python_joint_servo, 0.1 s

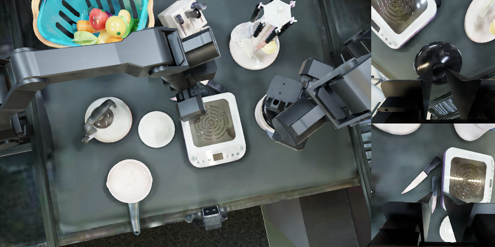R joints 14 123 99 -50 14 -1, 4 17 52, 22 28 -94, 97 2 23, 21. L joints 16 87 69 -72 0 61, 106 227 111, 0 0 -100, -80 60 0, 22. Camera 125 -28 702, -7 2 -100, 22 97 0
right.servo_j([0.241, 2.149, 1.721, -0.872, 0.244, -0.009])
right.gripper.move(0.021)
left.servo_j([0.274, 1.514, 1.198, -1.257, -0.002, 1.063])
left.gripper.move(0.022)

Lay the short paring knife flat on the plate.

right.servo_j([0.248, 2.157, 1.705, -0.851, 0.247, 0.002])
right.gripper.move(0.022)
left.gripper.move(0.000)
